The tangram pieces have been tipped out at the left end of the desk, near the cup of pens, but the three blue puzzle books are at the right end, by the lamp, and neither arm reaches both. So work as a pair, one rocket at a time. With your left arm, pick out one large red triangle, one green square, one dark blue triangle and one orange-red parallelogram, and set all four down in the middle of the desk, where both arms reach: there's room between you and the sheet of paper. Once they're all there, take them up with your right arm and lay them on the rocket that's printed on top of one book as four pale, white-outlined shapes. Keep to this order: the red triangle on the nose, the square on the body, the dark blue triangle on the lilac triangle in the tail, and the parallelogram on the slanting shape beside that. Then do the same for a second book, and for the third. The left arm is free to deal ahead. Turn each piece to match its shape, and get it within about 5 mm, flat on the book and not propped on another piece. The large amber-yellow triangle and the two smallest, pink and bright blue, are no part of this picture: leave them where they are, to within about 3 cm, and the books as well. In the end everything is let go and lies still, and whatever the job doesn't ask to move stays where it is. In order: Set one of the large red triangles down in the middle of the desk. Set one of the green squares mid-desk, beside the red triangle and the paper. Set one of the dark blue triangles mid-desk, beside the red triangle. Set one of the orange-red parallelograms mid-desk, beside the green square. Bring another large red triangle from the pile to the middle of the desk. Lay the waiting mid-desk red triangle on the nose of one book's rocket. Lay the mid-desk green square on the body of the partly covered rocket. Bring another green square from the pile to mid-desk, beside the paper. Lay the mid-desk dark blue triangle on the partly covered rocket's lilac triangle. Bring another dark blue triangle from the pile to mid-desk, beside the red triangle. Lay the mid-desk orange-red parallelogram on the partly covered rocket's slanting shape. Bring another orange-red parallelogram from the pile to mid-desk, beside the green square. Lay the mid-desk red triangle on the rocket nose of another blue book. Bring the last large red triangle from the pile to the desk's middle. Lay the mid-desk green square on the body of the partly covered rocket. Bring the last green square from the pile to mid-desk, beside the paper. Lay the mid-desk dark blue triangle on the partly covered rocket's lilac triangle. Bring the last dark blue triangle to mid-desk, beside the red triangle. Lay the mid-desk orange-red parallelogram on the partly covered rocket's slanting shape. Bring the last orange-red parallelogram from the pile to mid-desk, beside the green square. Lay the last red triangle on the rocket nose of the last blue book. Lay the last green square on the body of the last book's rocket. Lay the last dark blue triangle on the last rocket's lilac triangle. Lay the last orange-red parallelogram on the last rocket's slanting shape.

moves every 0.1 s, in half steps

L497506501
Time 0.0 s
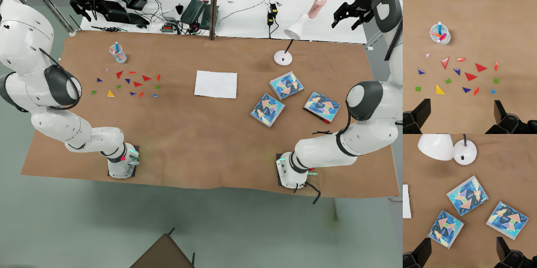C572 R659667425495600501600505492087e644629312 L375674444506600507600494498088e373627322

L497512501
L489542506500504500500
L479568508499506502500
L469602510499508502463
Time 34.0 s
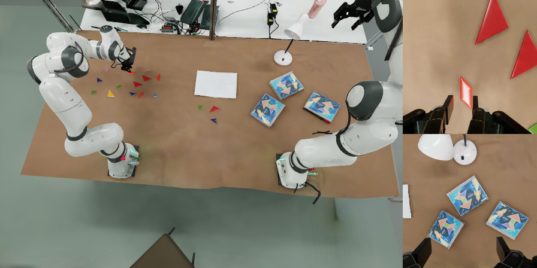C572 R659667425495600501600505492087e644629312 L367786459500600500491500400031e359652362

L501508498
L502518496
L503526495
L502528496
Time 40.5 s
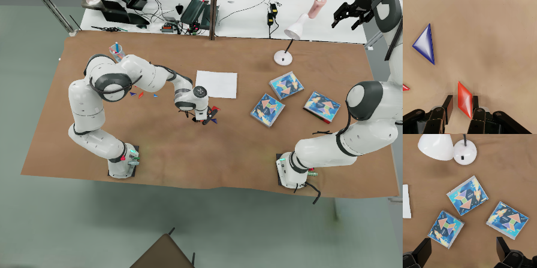C572 R659667425495600501600505492087e643628312 L497792364500600500436500423031e410648347

R490510498500496500500 L500478500
R465532490500486500500 L495462502
R444548483501478498500 L488454501
R415574474501470498463 L467460514498498499520
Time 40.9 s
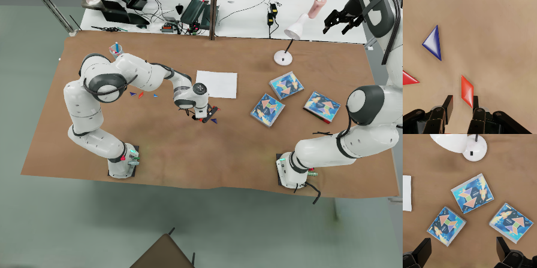C572 R650674422495600500600505505086e642627307 L496785366499600501436500423033e407644344

R406584470501464498463 L450468523498496499520
R400596469503462499465 L423486539498494499516
R400594469503460499475 L409496544500492500507
R397594466503460499484 L400500549500492500500
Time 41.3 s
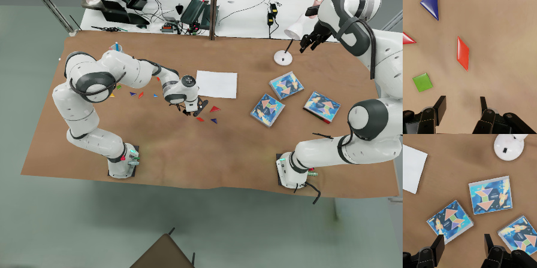C572 R629693416497600499594504534054e639626298 L480782375499600501440500420051e398639341

R395592469501460498493 L402498550499492497500
R397594470502460501500 L401496551499492497500
R397594470502460501500 L400498551498492499500
R398592468502460501500 L401498551500492500500
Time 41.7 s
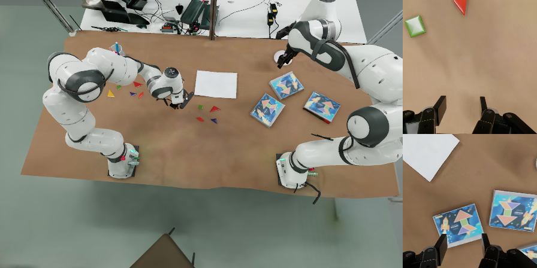C572 R609710410497600498581503558050e636626295 L461782385499600500445499417050e391635339

R395592469503460499500 L403498552501492498500
R394592473503462499500 L401500551501492498500
R395594474500462500500 L400500551500492500500
R396592472500460500500 L402498554500492500500
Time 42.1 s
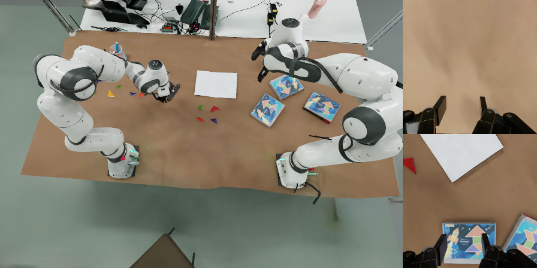C572 R583732402498600498557503582050e632627301 L438782398499600500451500413050e383633337

R398592473503460499500 L403498552501492498500
R398592473503460499500 L401500551499492497500
R396594472503460499500 L401500551500492500500
R396592476502460501500 L402498554500492500500
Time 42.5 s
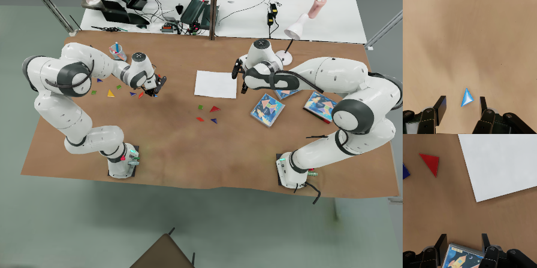C572 R561752396499600499529502596050e625630312 L417782410499600501456500410050e377633338

R395592476502460501500 L404500555500494500500
R395590474500460500500 L402506554498492499500
R395592476501460498500 L404508555498492499500
R396590476503462499500 L409512555500492500500
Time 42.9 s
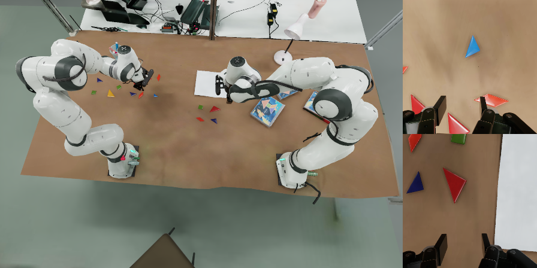C572 R539772389500600499499501600050e615639326 L396783422499600500462500408050e371635342

R398588477502464501500 L410514553500492500500
R418570482502470501500 L425518543
R435554488502476501500 L440516534500496500500
R466528498503486499500 L469510519
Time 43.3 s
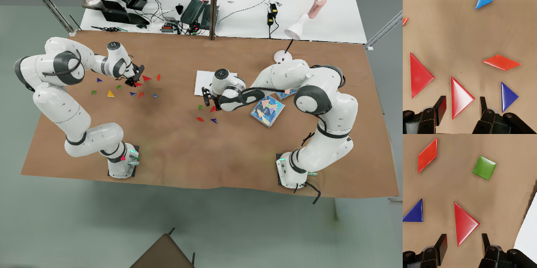C572 R523785385500600499478500598050e606649335 L381786430499600500465500406050e365639347

R483514499501494498500 L487506509
R497502503 L499504502
hold
hold
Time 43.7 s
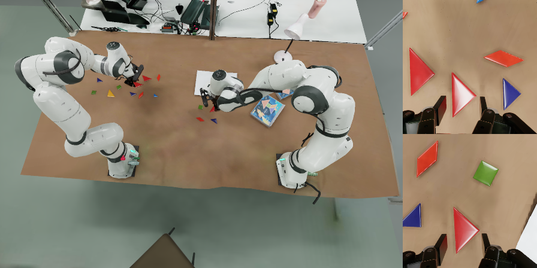C572 R522786385500600500477500597050e604650336 L381787431499600500466500406050e364640348

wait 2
R497510501 L498508499
R497518503 L498516499
R493524506499498502500 L498526499
R493522506 L500526500
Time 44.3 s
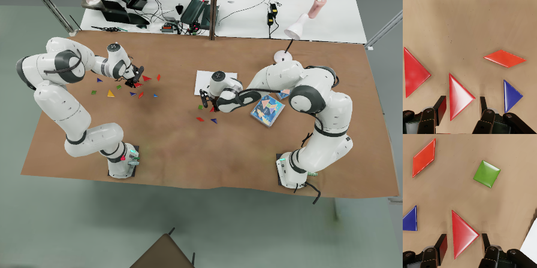C572 R521790385500600499476501597050e603652338 L380790430499600500466500406050e364641350

R496518505 L501520503
R499514502 L501516503
R499510502 L499510502
R499506502 L499506502
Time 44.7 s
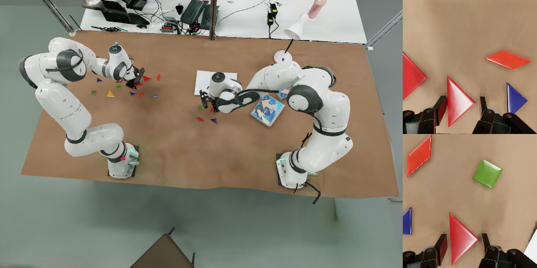C572 R521793385500600499475501597050e602654339 L380793431499600500466500406050e363643352

R499504502
hold
R497504501 L500502500500500500460
R497504501 L500502500500500500460
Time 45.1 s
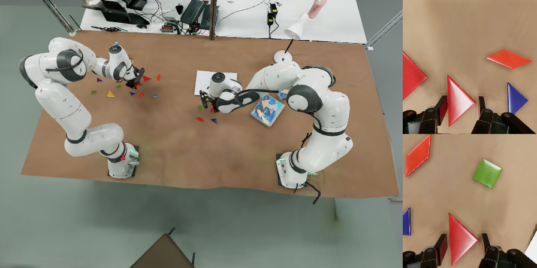C572 R521793385500600499475501597050e602654339 L380794431499600500466500406044e363643352

R497504501 L500502500500500500460
R499502502 L500500500500500500460
R499502502 L500500500500500500460
R500504500 L500500500500500500460
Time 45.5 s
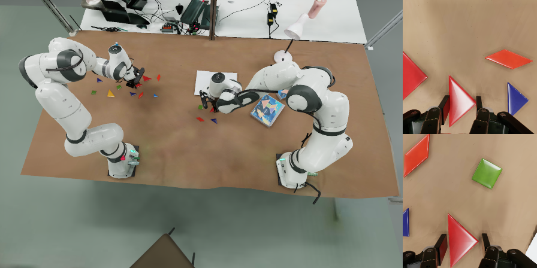C572 R521794386500600499476501597050e602655339 L380794431499600500466500406040e363643352

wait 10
R500502500
R500498500
R500498500500500500460
R500498500500500500460
R500500500500500500460
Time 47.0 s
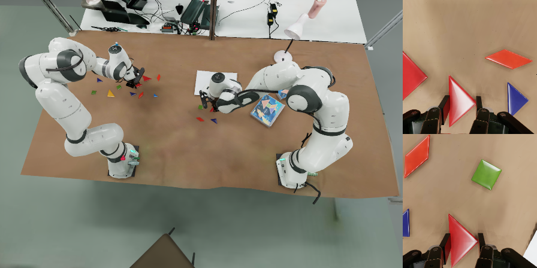C572 R521793386500600499475500597040e602655339 L380794431499600500466500406040e363643352

R503502499500500500460
R503502499500500500460
R503502499500500500460
R503490499 L500490500
R503478499 L500480500
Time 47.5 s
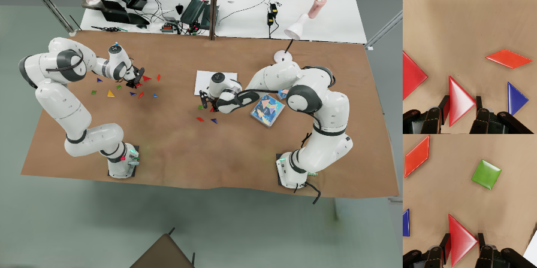C572 R521793386500600500476500597040e602654338 L380793431499600501466500406040e364642352

R507456499 L505460498
R512440497 L508448493
R543436498500504500490 L529450485498498499490
R569440499500508500490 L548460478498496499490
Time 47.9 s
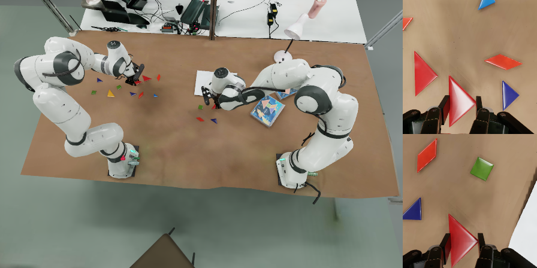C572 R526782387500600500478500598040e608647334 L384784430499600500467500406040e366638346

R610456500498512499490 L580482471499494497490
R628470499497514501490 L593494466500492500490
R643488500499516502490 L601500463500492500490
R641496499501516503490 L599498466500492500490
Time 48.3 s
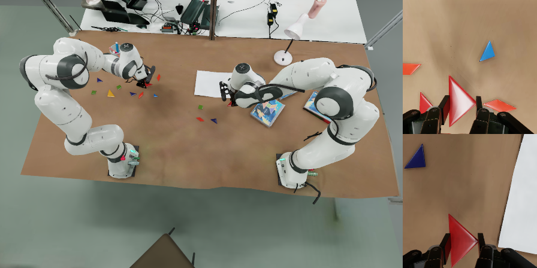C572 R553777388501600500490500599040e620636325 L404782423500600500472500404040e373636344

R641498499501516503490 L596496467500490500490
R640496503499516502490 L597498466500490500490
R644496503500516500490 L600498465499492502490
R642496504500516500490 L597500466499492502490
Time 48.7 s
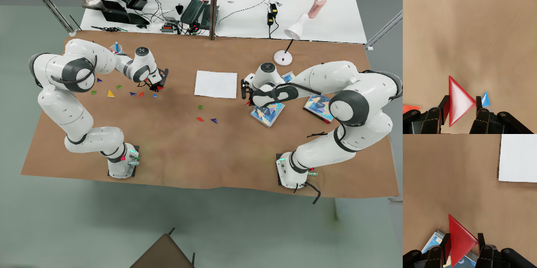C572 R584777389501600500503500600040e628631316 L426782416500600500478500402040e379636343

R641498501502516501490 L598500468499492502490
R642498504499516502490 L600500469500492500490
R642498504499516502490 L601500467500492500490
R641496505500516500490 L598500468499492502490
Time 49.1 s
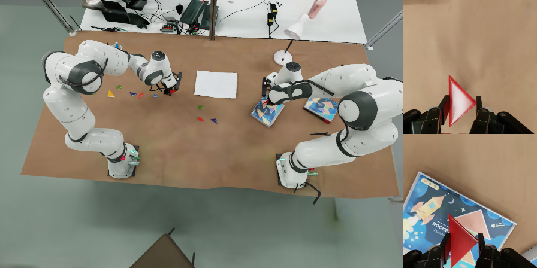C572 R610777390500600499514501599040e634628310 L445782410500600500483500401040e386638345

R642498504502516501490 L598500468499492502490
R641498501502516501490 L599498471499492502490
R642498504500516500490 L599500471500492500490
R641498505500514500490 L599500471500492500490
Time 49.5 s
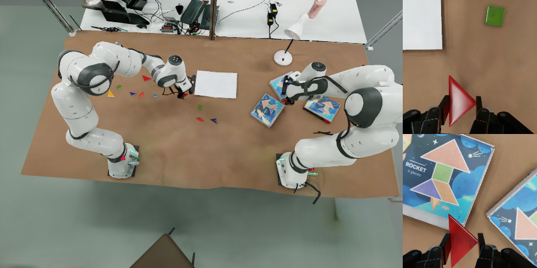C572 R644777391500600500529500596040e641628309 L469782402500600500490500401040e395642347

R640498507500514500490 L600500469502492501490
R642500506500516500490 L598498468501492503490
R642500508498516499490 L600500469499492502490
R640500507497516501490 L600502474499492502490
